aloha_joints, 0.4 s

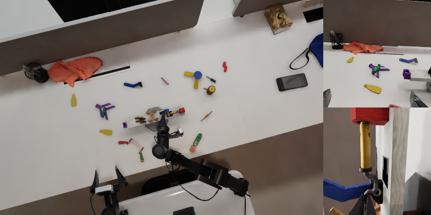R joints 51 127 66 46 67 103, 424 -21 95, 95 -27 -13, -13 0 -99, 4. L joints -2 2 1 1 0 -3, 247 292 174, 100 -5 -2, -4 -100 5, 88. Camera 277 27 1353, 16 -4 -99, -26 -97 0
[-0.043, 0.031, 0.024, 0.018, 0.004, -0.044, 1.00, 0.892, 2.211, 1.147, 0.799, 1.173, 1.794, 0.05]

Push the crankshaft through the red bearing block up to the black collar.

[-0.043, 0.031, 0.024, 0.018, 0.004, -0.044, 1.00, 0.885, 2.206, 1.135, 0.824, 1.179, 1.780, 0.00]
